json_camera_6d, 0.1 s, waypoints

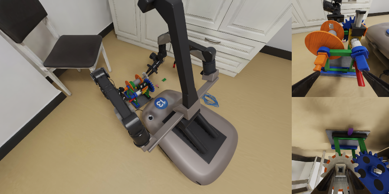R 10 -208 1162, -67 73 12, 66 66 -36, 22. L -167 -18 1040, 50 -4 87, 70 61 -38, 95. Camera 1061, 0 -53 -85
{"right": {"position": [0.010, -0.208, 1.162], "rotation": [0.346, 0.164, 0.924, 0.658, 0.659, -0.364], "gripper": 0.022}, "left": {"position": [-0.167, -0.018, 1.040], "rotation": [0.511, -0.794, -0.330, 0.700, 0.607, -0.377], "gripper": 0.095}}

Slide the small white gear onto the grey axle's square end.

{"right": {"position": [0.004, -0.203, 1.159], "rotation": [0.353, 0.169, 0.920, 0.658, 0.654, -0.373], "gripper": 0.000}, "left": {"position": [-0.167, -0.017, 1.040], "rotation": [0.508, -0.793, -0.337, 0.700, 0.608, -0.376], "gripper": 0.095}}
